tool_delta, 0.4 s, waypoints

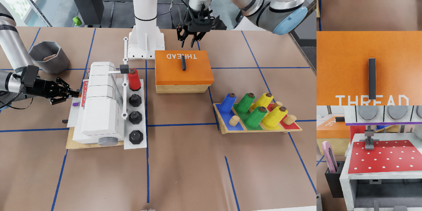R -367 565 310, 83 55 8, 9 0 -100, 13. L 167 459 548, 0 100 0, -100 0 -4, 45. Camera 705, 4 91 42, 100 -5 0

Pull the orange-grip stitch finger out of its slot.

R479500495500495500487 L500500500500500500501
